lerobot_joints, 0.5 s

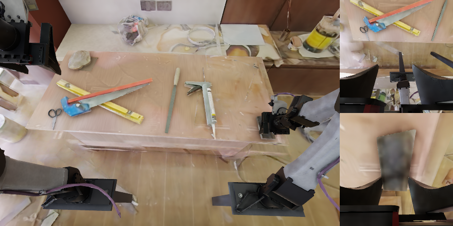R joints -30 125 50 3 -11 -28, 296 -467 17, 34 1 -94, -2 -100 -2, 63. L joints 11 87 111 -87 4 11, 278 359 452, 46 1 -89, -1 -100 -2, 87. Camera -29 2 759, 49 2 -87, 2 -100 -1
{"right_j1.pos": -30.4, "right_j2.pos": 125.3, "right_j3.pos": 49.9, "right_j4.pos": 2.6, "right_j5.pos": -10.8, "right_j6.pos": -27.7, "right_grip.pos": 73, "left_j1.pos": 11.0, "left_j2.pos": 86.7, "left_j3.pos": 110.7, "left_j4.pos": -87.4, "left_j5.pos": 4.1, "left_j6.pos": 10.9, "left_grip.pos": 100}

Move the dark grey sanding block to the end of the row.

{"right_j1.pos": -30.4, "right_j2.pos": 126.7, "right_j3.pos": 50.1, "right_j4.pos": 5.2, "right_j5.pos": -10.1, "right_j6.pos": -26.3, "right_grip.pos": 26, "left_j1.pos": 11.0, "left_j2.pos": 86.7, "left_j3.pos": 110.7, "left_j4.pos": -87.4, "left_j5.pos": 4.1, "left_j6.pos": 10.9, "left_grip.pos": 100}
